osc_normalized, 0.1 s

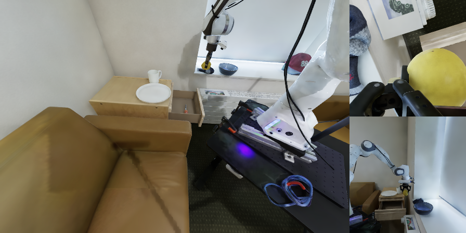R 585 -201 348, 1 -2 -100, -42 91 -2, 61. Camera 95 635 674, 49 -50 -72, -67 -74 6

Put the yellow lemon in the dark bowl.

[-0.017, -0.091, 0.007, 0.000, -0.001, -0.016, 0.54]
